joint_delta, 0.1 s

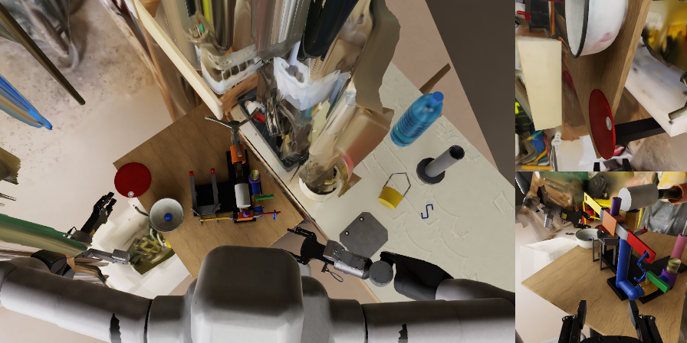R joints 33 83 -102 -119 32 -36 3, 202 -89 71, 33 91 -26, 94 -34 0, 52. L joints -53 74 139 -71 9 -11 65, 332 457 -33, 88 -33 -35, -33 11 -94, 27. Camera 46 10 1223, 30 -1 -95, 3 -100 1

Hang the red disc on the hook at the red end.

R500500500500500500500501 L607446413591490480542499
